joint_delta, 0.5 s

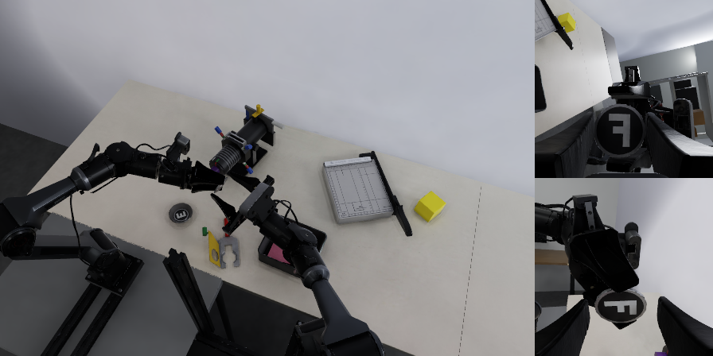R joints 41 60 -35 -56 -42 44, 177 0 375, 28 96 6, 95 -29 14, 61. L joints -22 59 -47 -81 51 18, 182 22 379, 24 -95 -20, -23 -26 94, 45. Camera -275 -278 1154, 54 21 -82, 36 -93 0

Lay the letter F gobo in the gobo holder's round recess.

R513509501523505466501 L500500500500500500455
